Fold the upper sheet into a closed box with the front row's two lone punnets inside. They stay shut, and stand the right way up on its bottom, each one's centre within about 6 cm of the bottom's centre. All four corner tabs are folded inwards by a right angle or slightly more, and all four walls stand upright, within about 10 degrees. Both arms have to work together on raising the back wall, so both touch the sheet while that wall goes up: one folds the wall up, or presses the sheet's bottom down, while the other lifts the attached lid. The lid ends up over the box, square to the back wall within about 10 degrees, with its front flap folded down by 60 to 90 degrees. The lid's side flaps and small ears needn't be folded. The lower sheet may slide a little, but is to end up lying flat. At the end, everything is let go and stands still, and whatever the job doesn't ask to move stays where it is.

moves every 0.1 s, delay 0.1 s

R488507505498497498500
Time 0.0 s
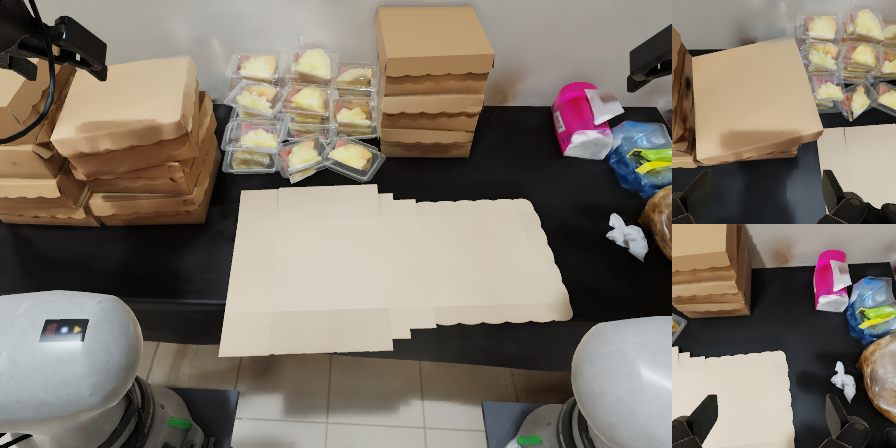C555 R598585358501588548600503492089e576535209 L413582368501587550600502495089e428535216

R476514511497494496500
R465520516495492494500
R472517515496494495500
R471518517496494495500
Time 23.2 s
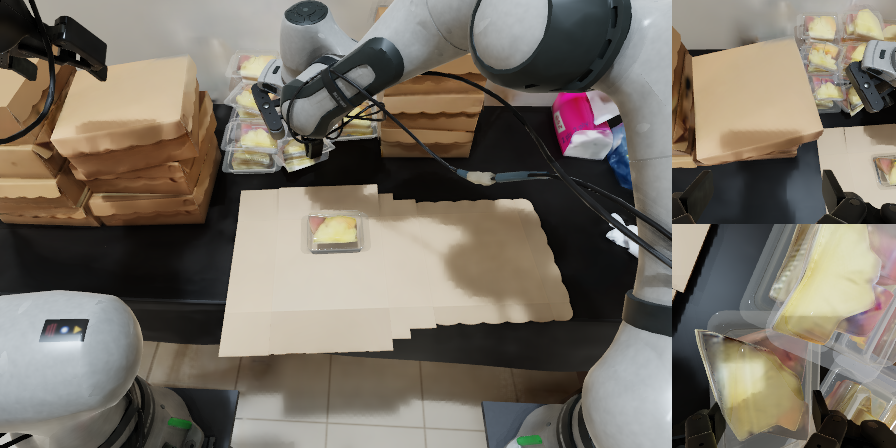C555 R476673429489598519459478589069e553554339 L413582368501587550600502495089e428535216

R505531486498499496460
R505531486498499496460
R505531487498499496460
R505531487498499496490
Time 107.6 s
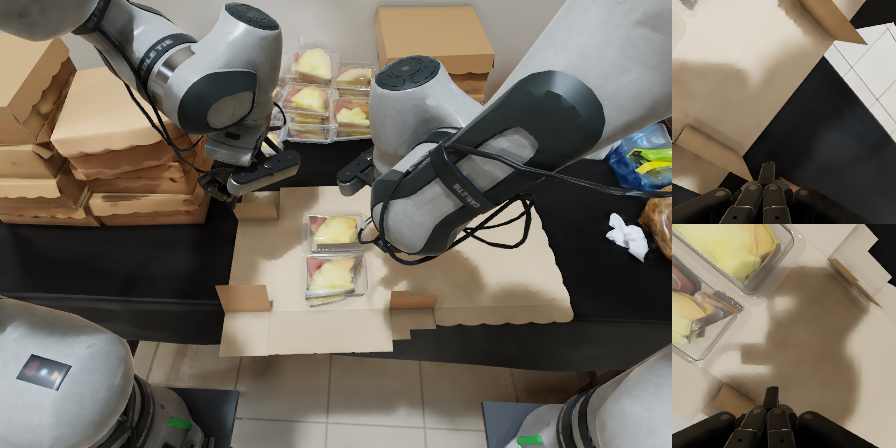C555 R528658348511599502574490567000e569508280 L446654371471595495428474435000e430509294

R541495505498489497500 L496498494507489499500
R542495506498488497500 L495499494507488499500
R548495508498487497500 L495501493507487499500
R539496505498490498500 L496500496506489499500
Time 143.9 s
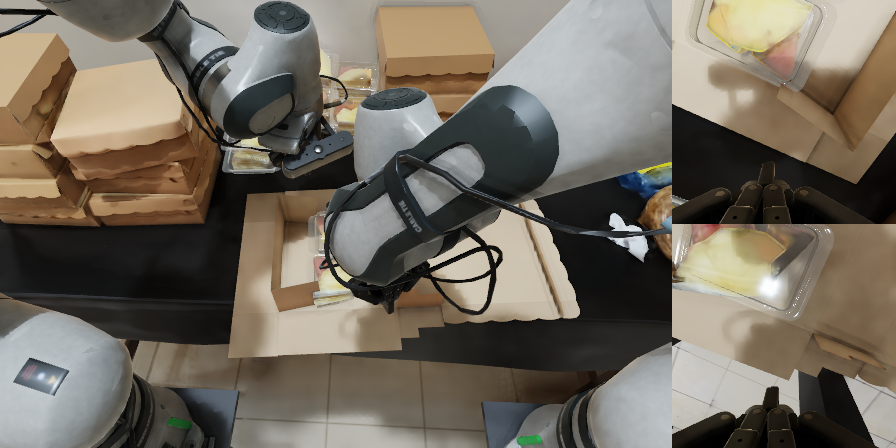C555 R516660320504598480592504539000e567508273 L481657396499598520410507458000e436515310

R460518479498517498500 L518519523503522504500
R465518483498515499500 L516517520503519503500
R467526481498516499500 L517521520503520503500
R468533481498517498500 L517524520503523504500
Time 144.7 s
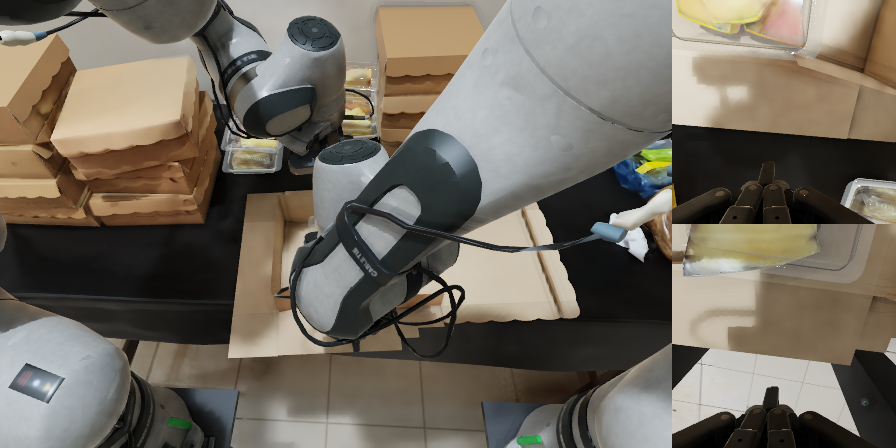C555 R503670309502597476599501514000e558511285 L489664405498597525401500489000e441522321

R481529491498511498500 L514533516500508500500
R485528496499507499500 L510529511500506500500
R488526500500505499500 L506524507501505500500
R491526503501504499500 L503521505501504500500
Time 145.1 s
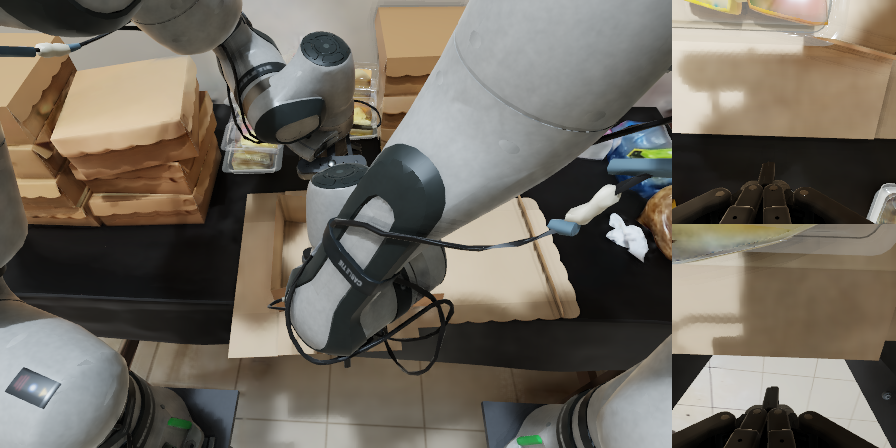C555 R499677305501596474600501506000e554514293 L493672408498597525400499494000e444527327

R492524503501503499500 L502519503501503499500
R492522503 L502517502
R492520503 L502516502
R492517503 L502514502
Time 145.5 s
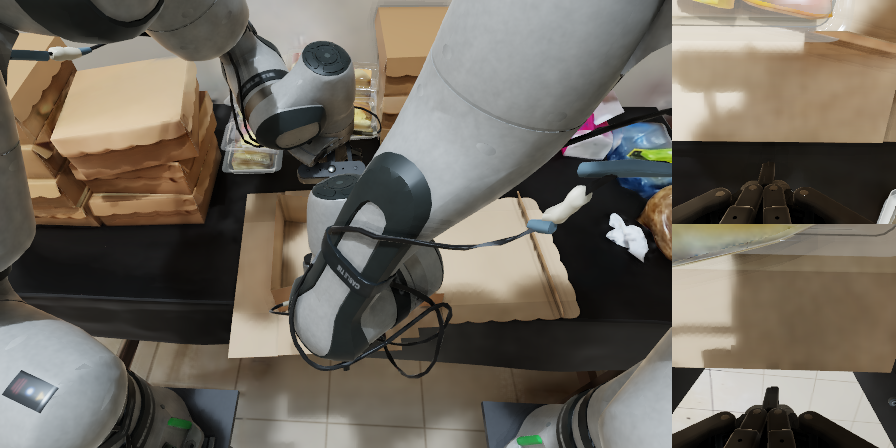C555 R499681306501596474600501505000e551517298 L493675408498597525400499495000e446529329

R493517503 L502515501
R493517503 L502516500
R493516503 L502515500
R493514503 L502513501
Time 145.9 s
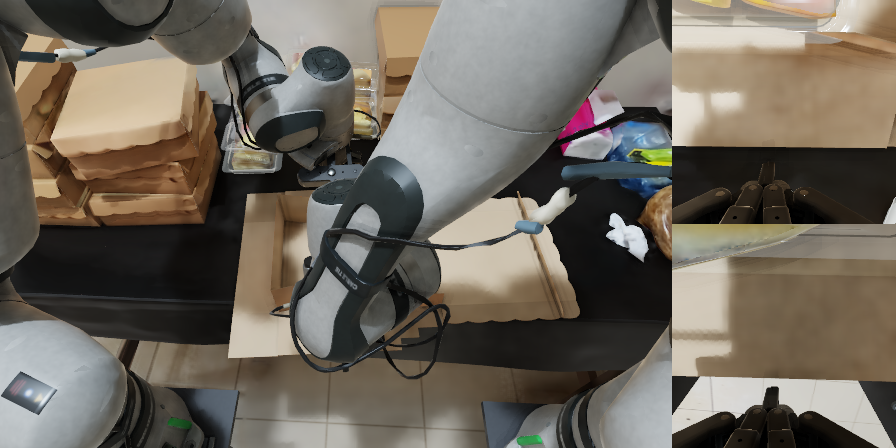C555 R499684306501596474600501505000e549519301 L493677408498597526400499495000e446530330

R494512503 L502511501
R494510503 L502509502
R494509503 L501508502
R494509503 L501508501
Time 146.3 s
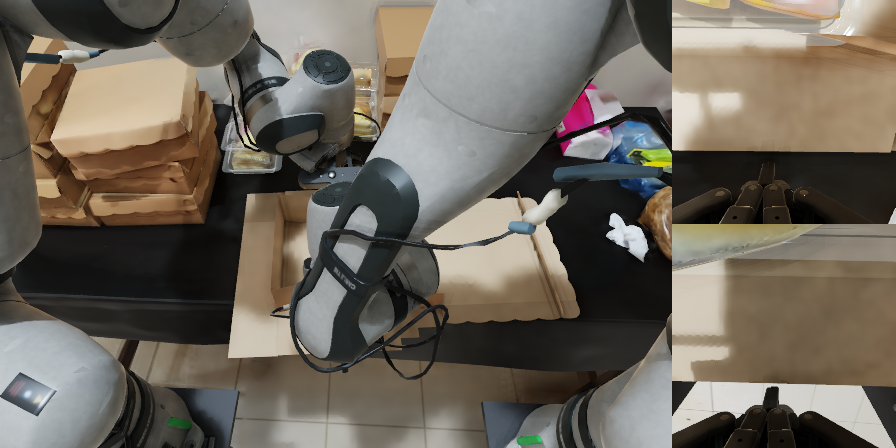C555 R499685306501596473600501505000e548520302 L493678408498597526400500496000e447531330

R495509502 L501508501
R495508501 L501506500
R497506500 L501503501
R498503501
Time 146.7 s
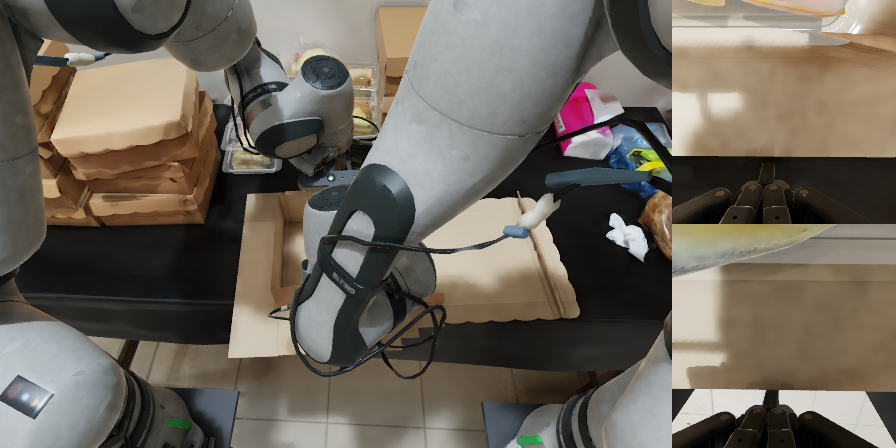C555 R498686306501597474600500504000e547521303 L493680408499597526400500497000e448532331

hold
hold
R501498500
R501498500
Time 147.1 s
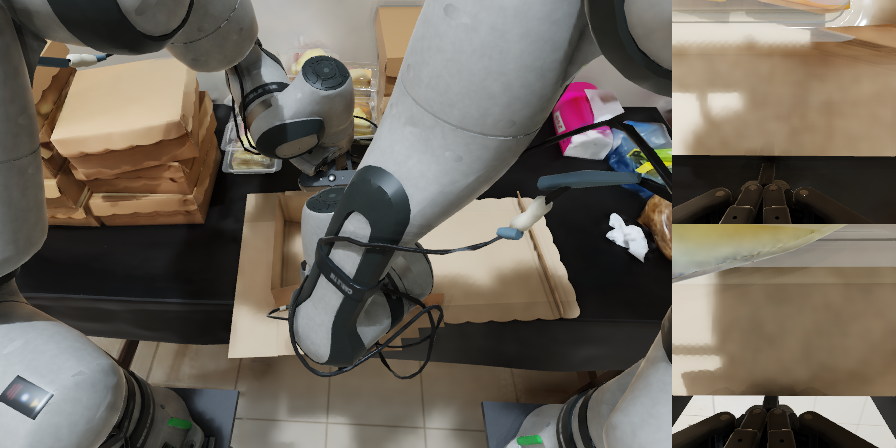C555 R497687307501597474600500503000e546522304 L494680409499597526400500497000e448533331

R501498500
R501498500
R501498500
R501498500
R501498500
R501498500
R501498500 L499501499
R501498499 L499503499
R501498499 L499504499
R502499499 L499506499
R501498500501500500500 L500506497
R500498500503500500500 L500506496
R500499502 L501505494
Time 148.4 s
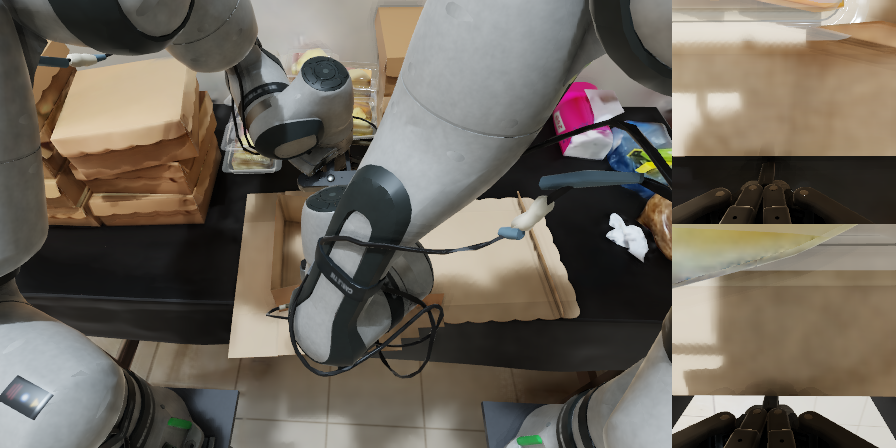C555 R497687307501597475600500503000e546521303 L493681409499597526400500497000e448533331

R500501504 L502505493
R501502506 L502504490
R501502508 L501504488
R501502508 L501503488
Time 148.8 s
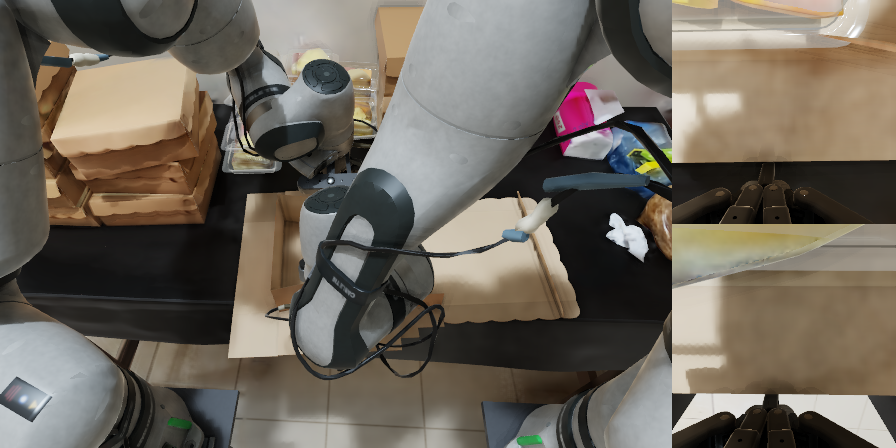C555 R497686308501597476600500503000e546521303 L493682407499597526400499498000e449533331

R500502508 L500502488
R499502507 L500501488
R499502508 L500501488
R499501507 L500501487
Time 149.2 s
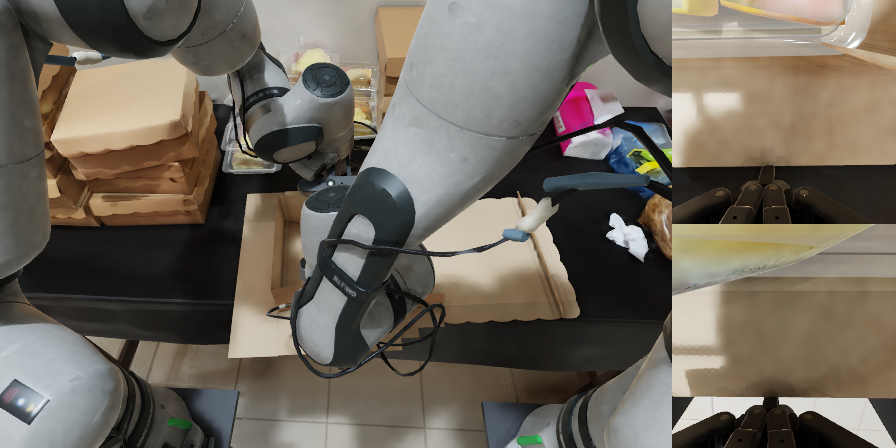C555 R497686308501597476600500503000e546521303 L493682407499596527400500498000e450533331

R499500507 L500500487
R499497506 L500498486
R499495506 L500497486
R499491506 L500494485
R499488506 L500492484
R499480507 L500489484
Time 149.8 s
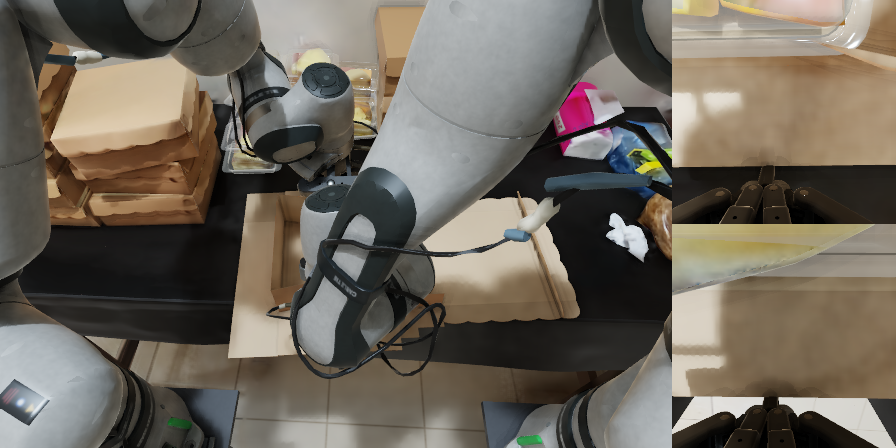C555 R497686308501597477600500504000e547520302 L493681407499596527400500498000e450532330

R499475508 L500488484
R499467510 L500484483
R499461512 L500481481
R499461516 L500478478497499500500
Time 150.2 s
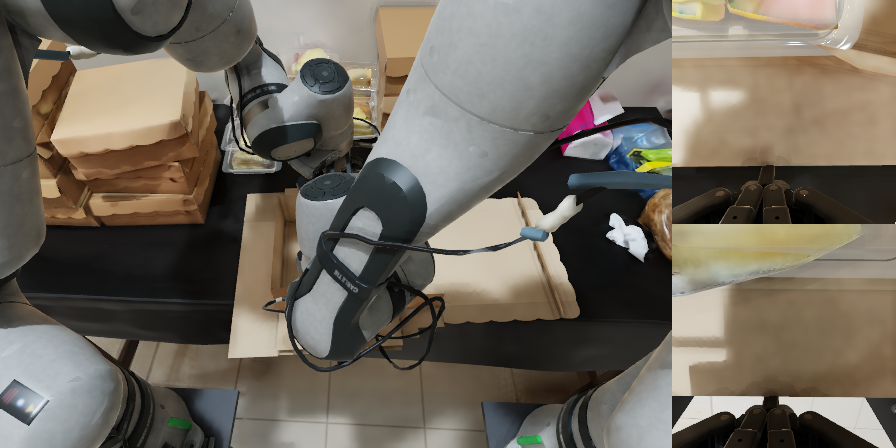C555 R497679309502597477600499503000e551516296 L494678406500596528400500498000e448530328

R500464518 L499476475495498501500
R500470521 L499475472492499501500
R500475522501499502500 L498476469490500501500
R499480523504499502500 L497479467488500500500
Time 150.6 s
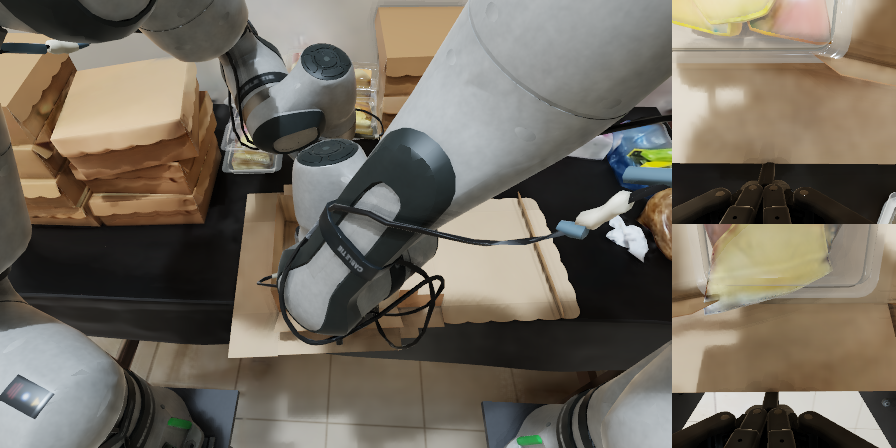C555 R497670314502598480600499502000e556513289 L494672404500597526400500497000e445526325

R499484523507499501500 L496481468488500500500
R500488511505498500500 L494483481491500500500
R501491500503499500500 L494486493494501501500
R502495489 L494490503497501501500
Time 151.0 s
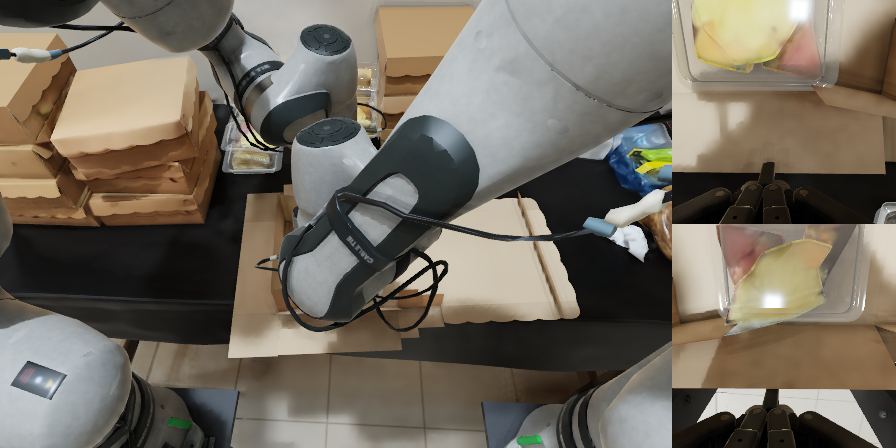C555 R496665319500599485600500503000e559511285 L495668398500599517400501497000e441523322

R502498481498500500500 L496494510499500501500
R501502477 L498499514
R500505475 L499504517
R499514479500501500500 L499514517497500500500
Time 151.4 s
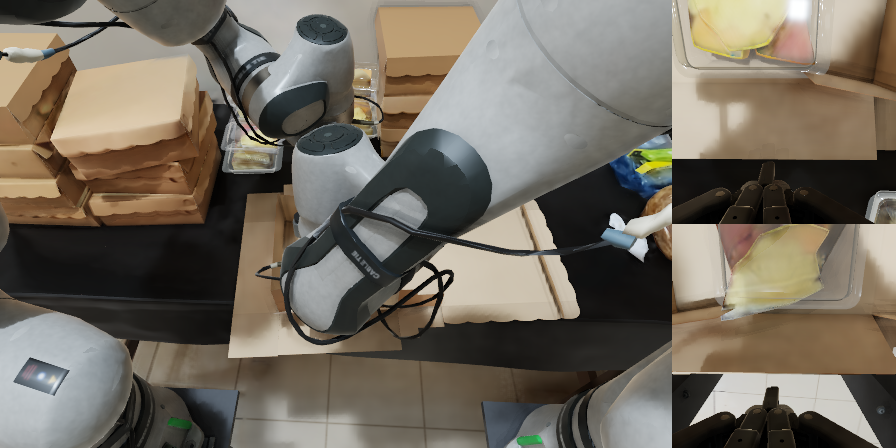C555 R497665315501599485600499504000e559510282 L494665401500598518400500497000e440523322

R498521482 L499524517496501500500
R497525489 L500528512496501500500
R497527494 L501529507496501500500
R495523500 L502522501
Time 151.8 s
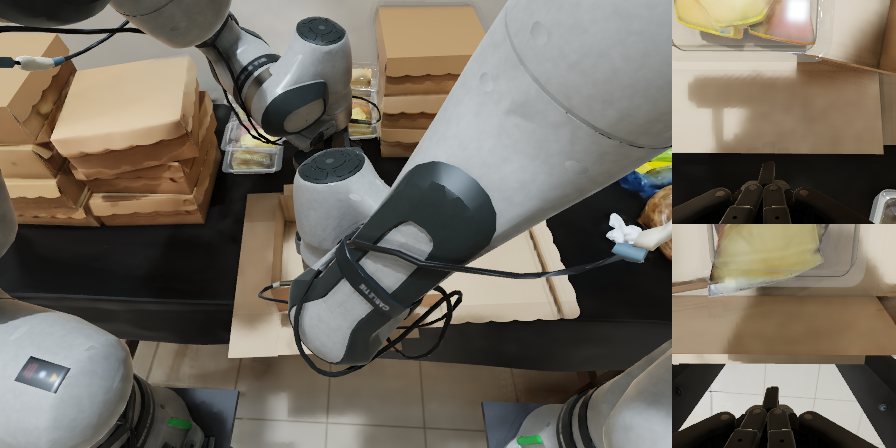C555 R498669310502599487600499504000e558511283 L493671404499599515400500496000e441526327

R494518505 L503515498
R494509511503501501500 L503503494496501500500
R493501516506501502500 L503497487492501500500
R492494519508501502500 L503491480490500500500
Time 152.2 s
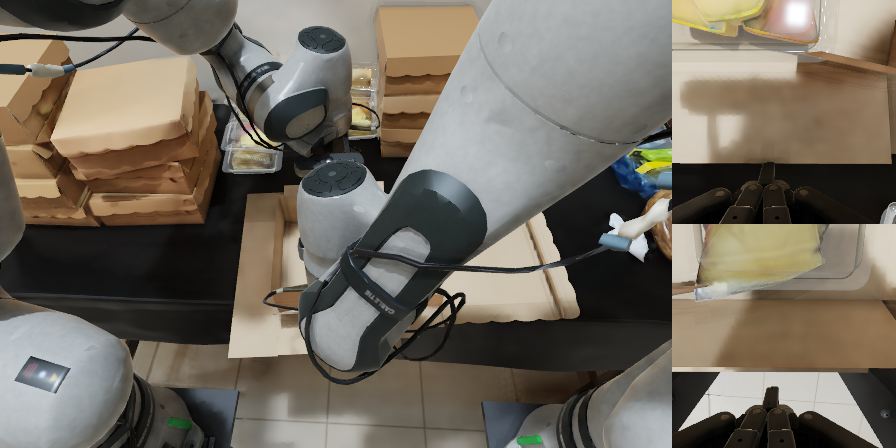C555 R498672312502599488600499504000e556512287 L493674404499599514400500497000e441528329

R493489519508501501500 L503486475489500499500
R495487521509501501500 L502483472489500499500
R496486522509500501500 L501481472489501499500
R496490516506500501500 L499484477492501500500
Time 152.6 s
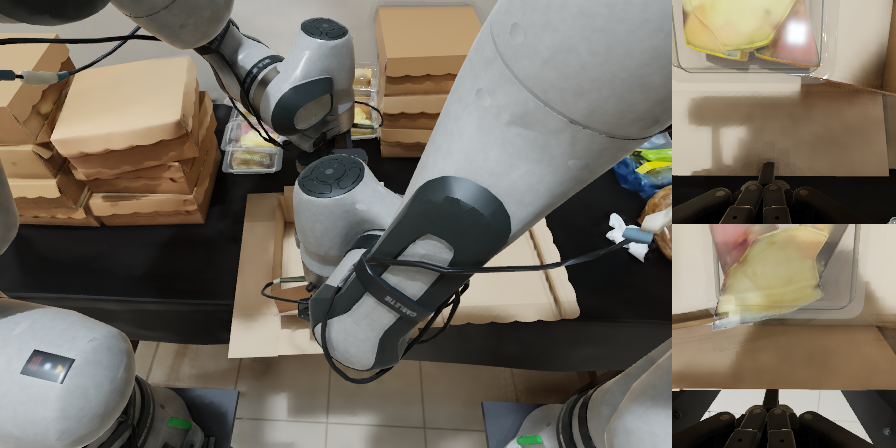C555 R497669317501600497600499503000e557511285 L494672399500600505400500497000e439527328

R497492514506501501500 L498486477492501500500
R497494513505501501500 L497489476492500500500
R498495513505501501500 L497490476492500499500
R497496512505500501500 L497491477493500499500
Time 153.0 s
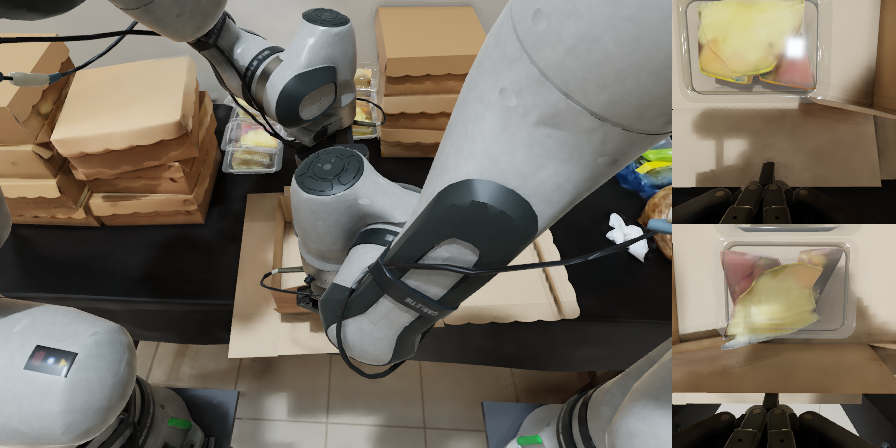C555 R497667322501600503600499503000e559511283 L494669395499600499400499497000e438525327

R497497511504500501500 L497491479493500499500
R497498510504500502500 L498491480494500499500
R496499509503500502500 L498491482494500499500
R497499509503501501500 L499491482495500499500
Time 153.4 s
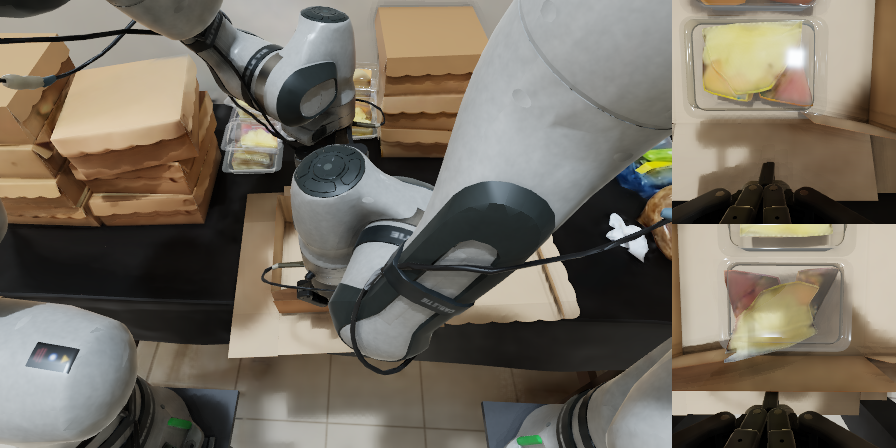C555 R497665325501600508600499504000e560510283 L494668392500600495400500497000e437524326

R497499508503501501500 L498491482495501499500
R496499506 L498492484495501500500
R496500505 L498493487496500500500
R496500503 L499493489497500499500
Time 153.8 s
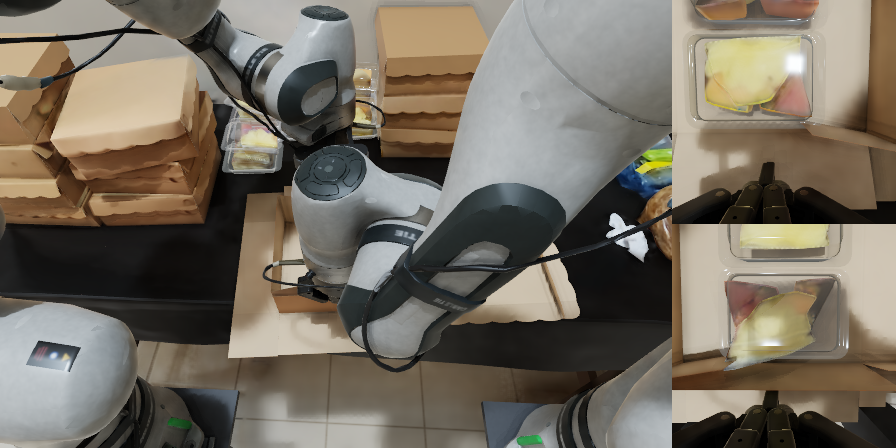C555 R497665327501599510600499503000e560510283 L494668389499600492400499497000e437524325

R496500503 L499493491
R496500502 L499493491
R496501502 L499493491
R496501502 L498494492
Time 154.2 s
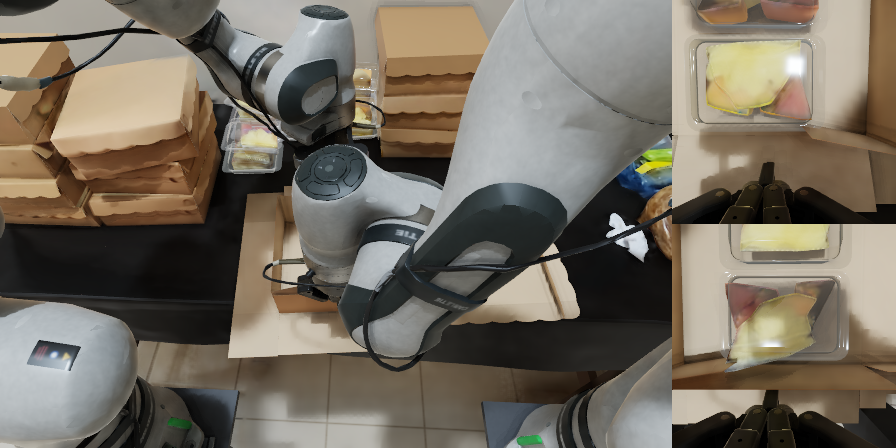C555 R497665327500599511600499503000e560510283 L494667388500600491400500497000e437523325

R497501501 L498495494
R497502500 L499497497
R498502500
R498502500
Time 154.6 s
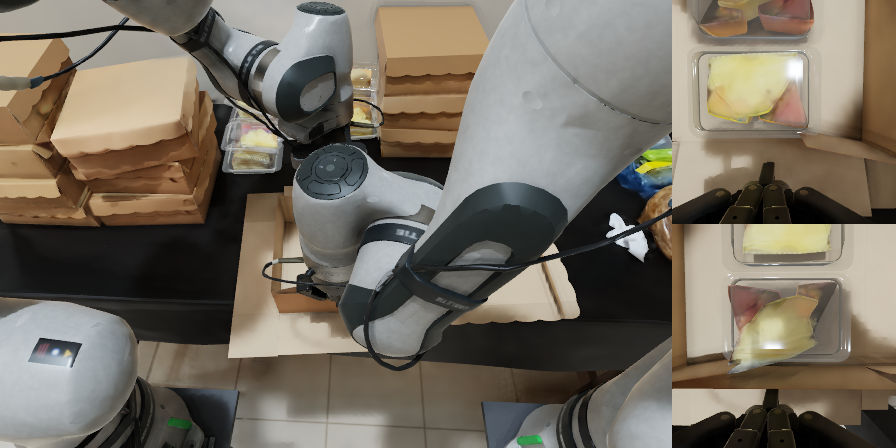C555 R497665327500599511600500503000e560510283 L494666387500599490400500497000e436522323

R499502500
R499502500 L501502501
R499502500 L501502501
L501502501
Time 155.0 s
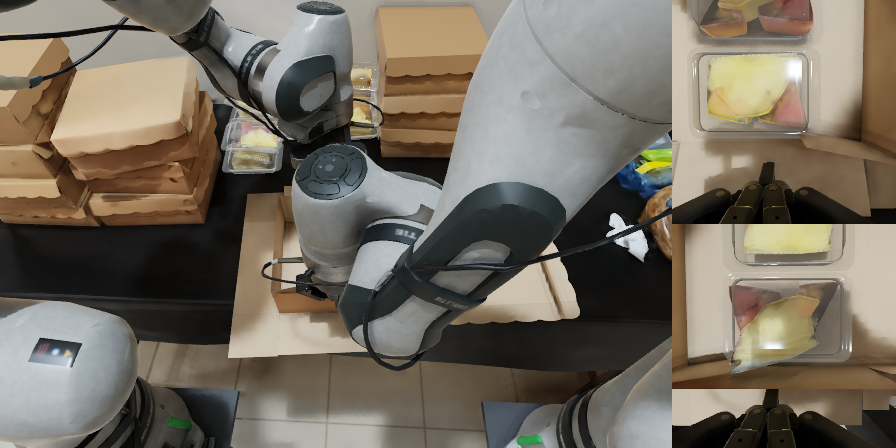C555 R496665327500599511600500503000e560510284 L494665387500599490400500497000e436522323

L501502501
hold
L501502501
hold
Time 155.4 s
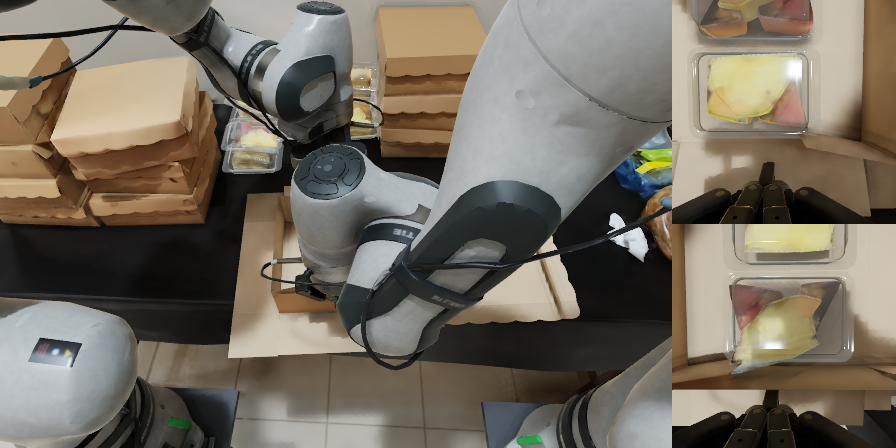C555 R496665327500599511600500503000e560511284 L494665387500599490400500497000e436523324

hold
L501504515497500500500
L501506530493500500500
L502508542491500500500
L503511552490500499500
L504514555489499499500
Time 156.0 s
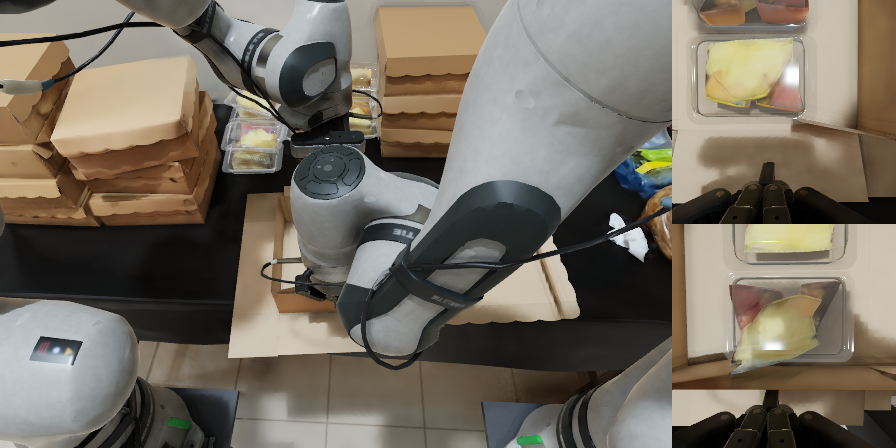C555 R496665327500599511600500503000e560511284 L493665393500599485400499497000e436526328

L505515554489499499500
L506520543492499499500
L507524533495500499500
L506527519497500499500
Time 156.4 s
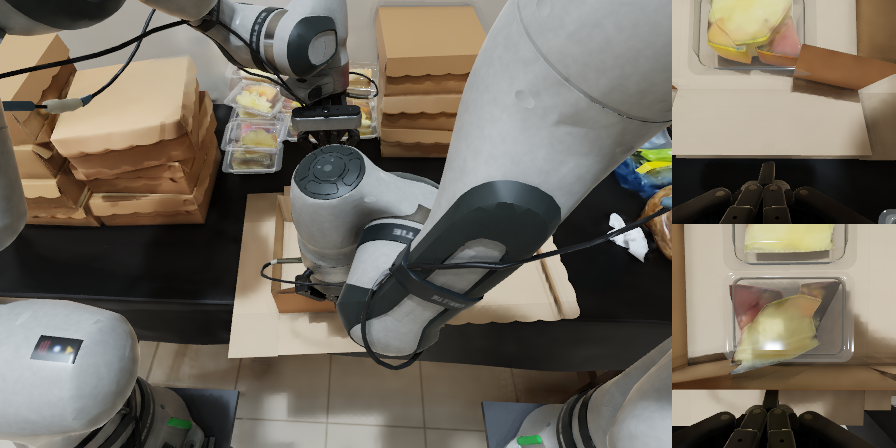C555 R496665327500599511600500503000e560511284 L493668405501597476400500497000e435536338

L504527511
R501499496 L502524504
R501499492 L501522501
R501499492 L500517499
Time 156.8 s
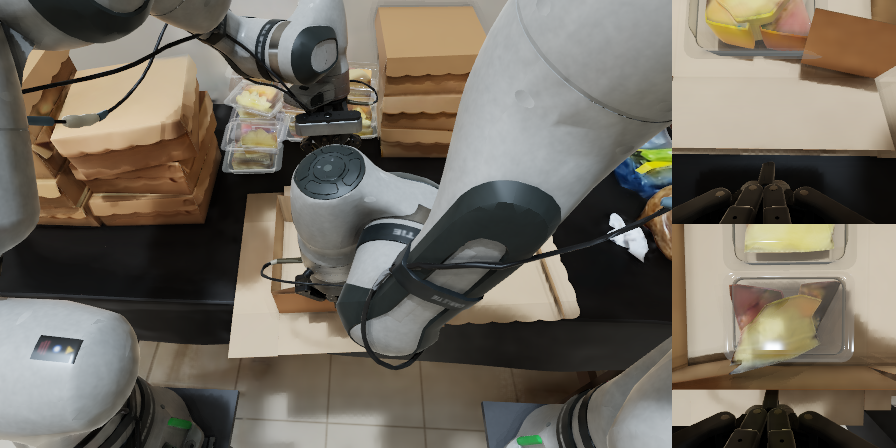C555 R496665327500599511600500503000e560511284 L494675407503596472400502496000e436542343

R501499492 L501514498502501502500
R502499493 L500511497503501502500
R502499494 L499509496503501502500e499499500
R502499495 L498506497503500502500e498498499
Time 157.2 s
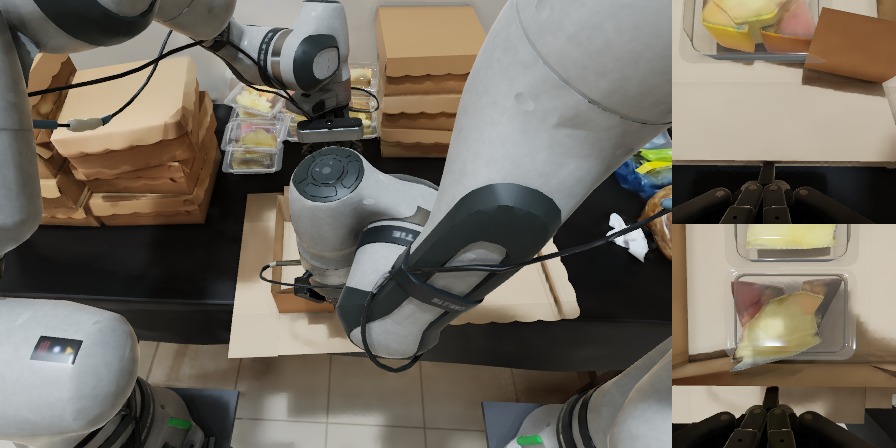C555 R496665326500599510600500503000e559511284 L495677405503596471400502497000e436543344

R501498497 L498504497503500502500
R501498499 L498500497503499502500
L498497496504499502500
L497492495504499502500
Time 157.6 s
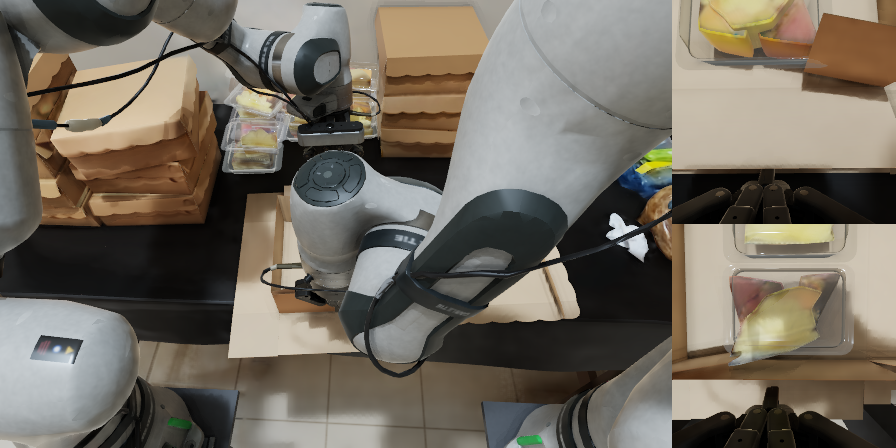C555 R496665325500599511600500503000e560510283 L495678403502596471400502498000e436543344

L496487493504498502500
L495483490503498502500
L495480487503498502500
L495479483503498503500
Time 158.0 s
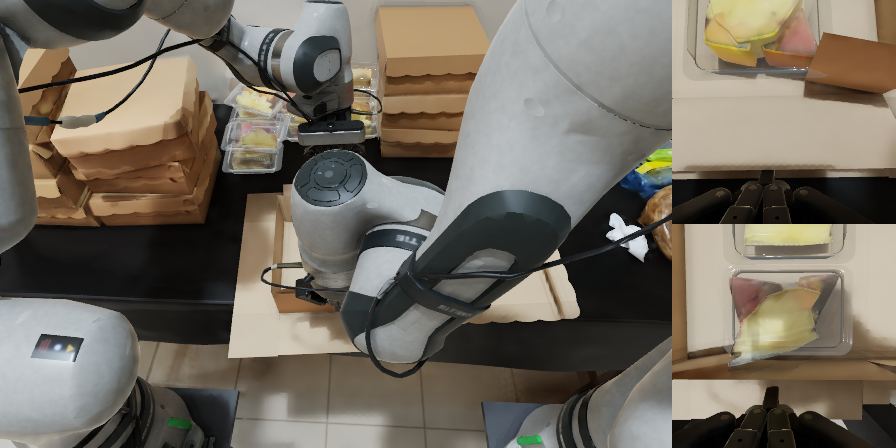C555 R496665325500599511600500503000e560510283 L495675401502596472400502499000e435540342

L495478479503497503500
L495480476503497502500
L495481475502497502500
L495487481502497502500
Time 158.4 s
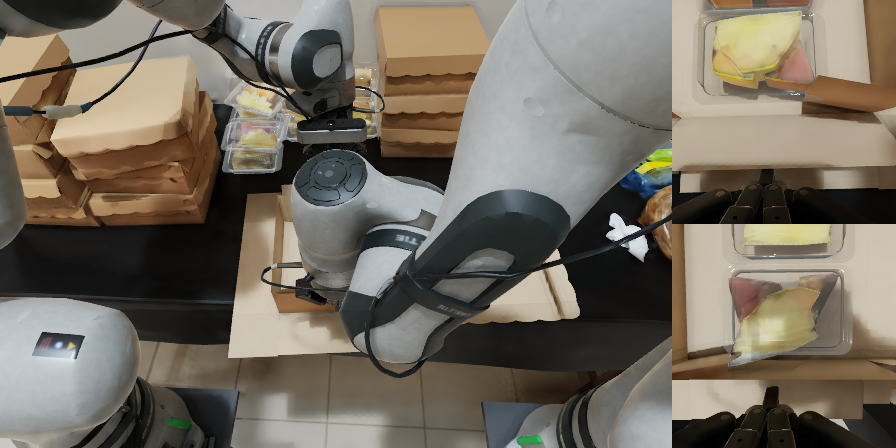C555 R496665325500599511600500502000e560510283 L496670396501596472400501500000e435535338

L495490484506496501500
L496493485508496501500
L497494485509496501500
L496494487508497501500
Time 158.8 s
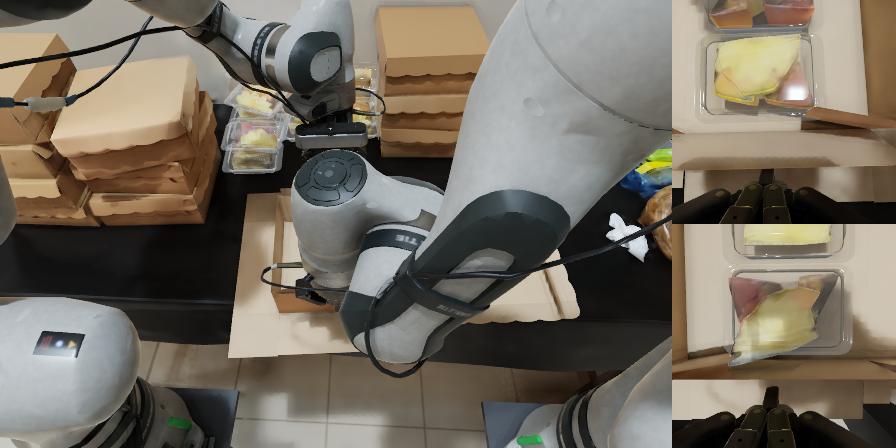C555 R496665325500599511600500502000e560510283 L495668392501597475400501500000e434531334

L496494489509497502500
L496495490510497502500
L496495490511497502500
L496495491510497502500
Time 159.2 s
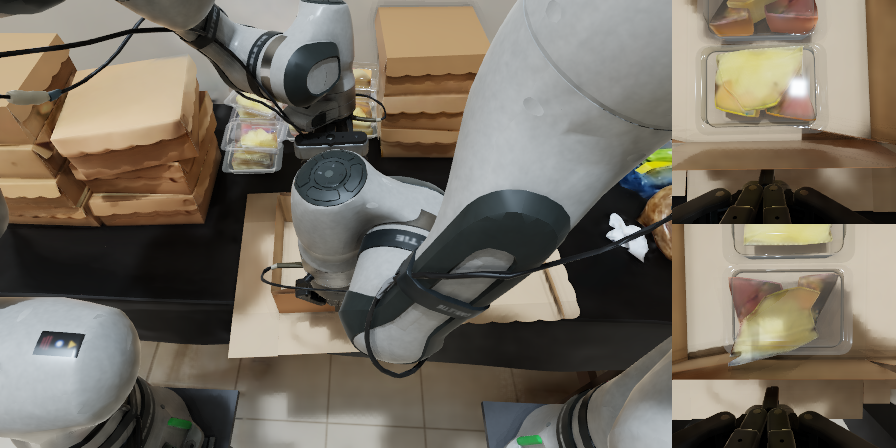C555 R496665325500599511600500502000e560510283 L496667388502598481400502499000e434527330

L496495492510498502500
L496495495508498503500
L496495498507498503500
L497495500505498502500
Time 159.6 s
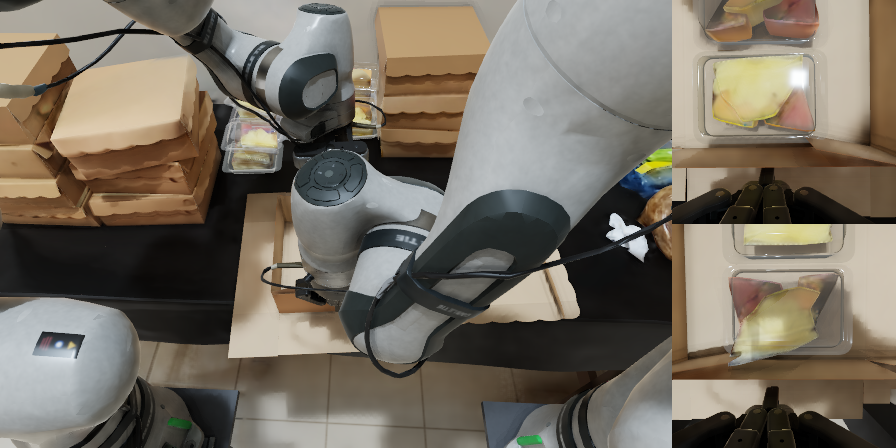C555 R496665325500599511600500502000e560510283 L495667386502599485400502498000e435525327

L497496502505498502500
L498496502504498502500
L498497502504498502500
L498497502504499501500
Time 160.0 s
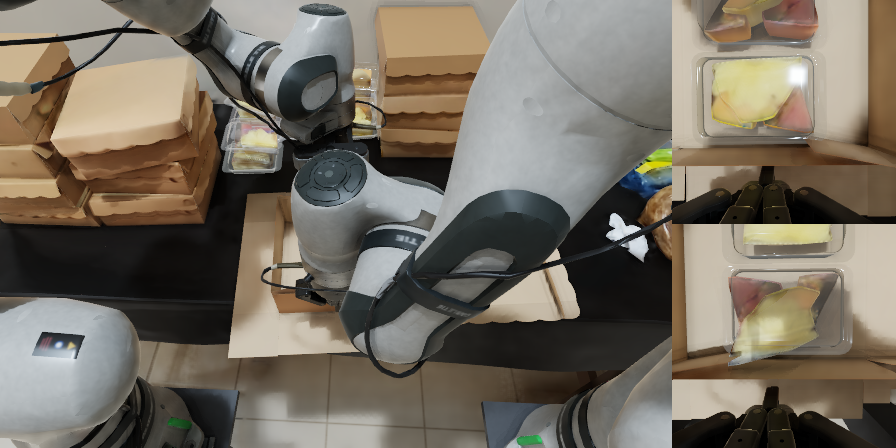C555 R496665325500599511600500502000e560510283 L495667386501599487400501498000e435524326

L498498501503499501500
L498499501
L498500501
hold
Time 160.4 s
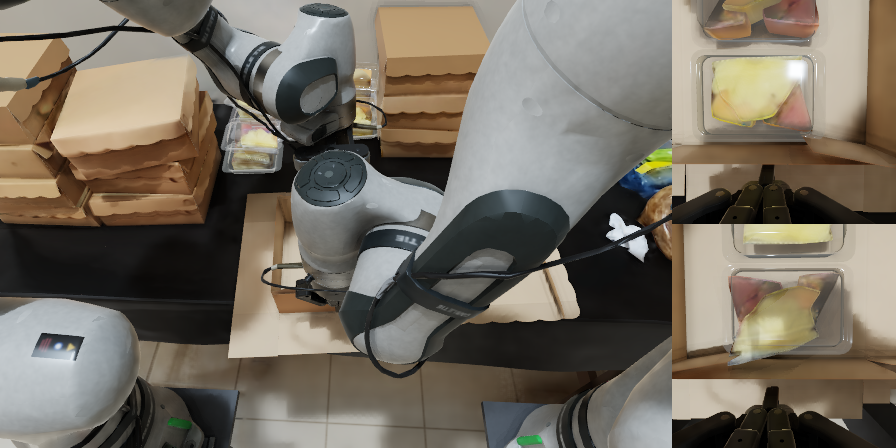C555 R496665325500599511600500503000e560510283 L495666386500599490400500497000e435523324

hold
hold
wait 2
R500499495496500500500 L501501497
R500498490492500500500 L501501495
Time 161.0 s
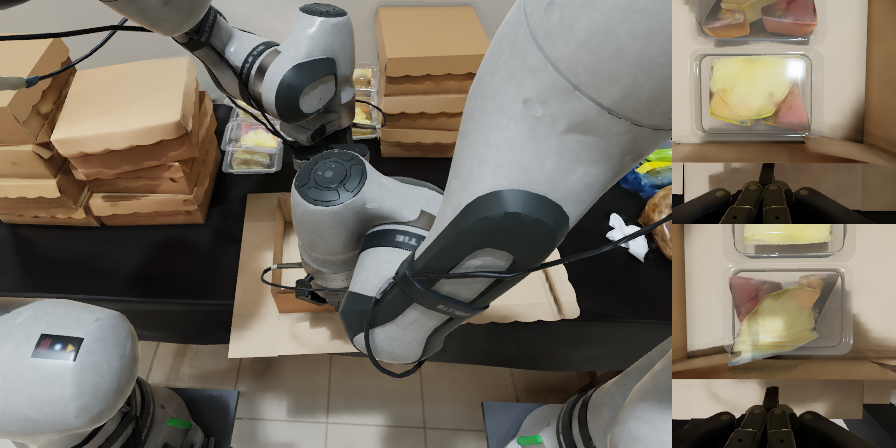C555 R496665325500599510600500503000e560510283 L494666386500599490400500497000e435523324

R510490492493499499540 L501501495
R522482496495499498540 L501500496
R532476501498499498540 L500498506504500500500
R540473505500499498540 L500497515508500500500
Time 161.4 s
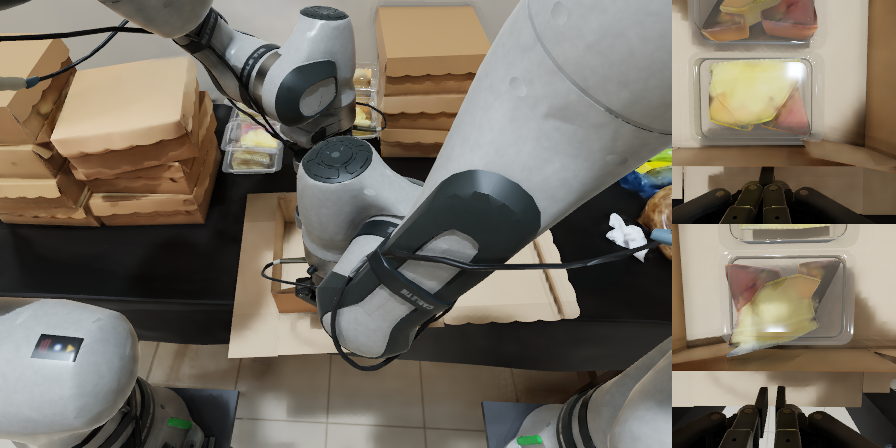C555 R497664324499600502600501503016e561510281 L495666385500600490400500497000e435523324

R546476508501500498540 L495483510507496500500
R549481510502500498531 L489469501504493501500
R540486507502500499522 L488469496502493501500
R540491508501500499513 L486470490501487501500
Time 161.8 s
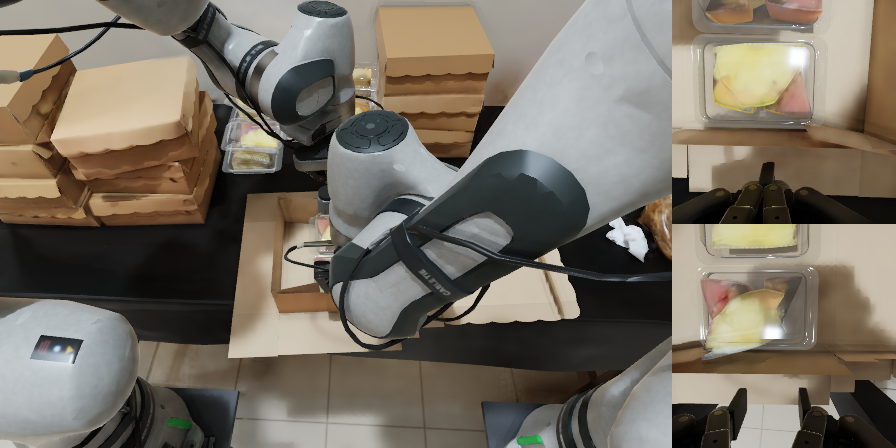C555 R506659327499600502600501503052e568508273 L494663389501600497400501494000e435521321

R542494510 L485475484499481501500
R546495514 L484481478498477501500
R548496516 L483485475498475501500
R548497516 L483489473498473501500
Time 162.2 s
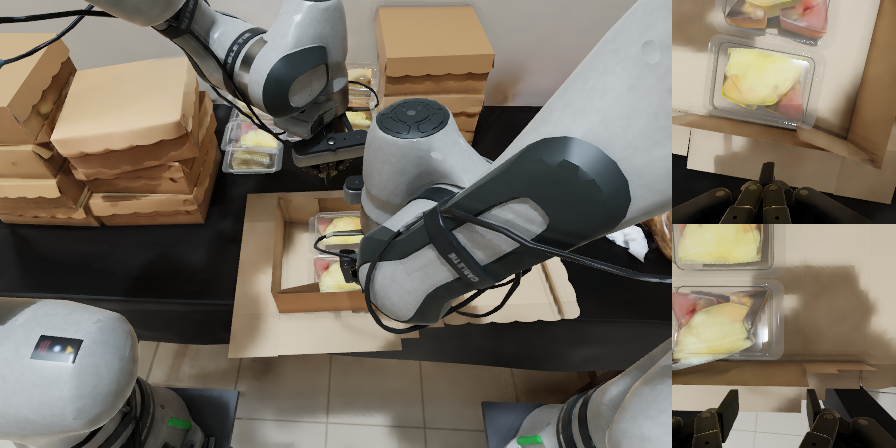C555 R516658331499600503600501504061e572507270 L491656387501600499403501476000e435516313

R547497516 L483492472498473501500
R547497515 L485495472498473501500
R547497516 L486496472499473500500
R547497516500500498500 L488497472500473500500
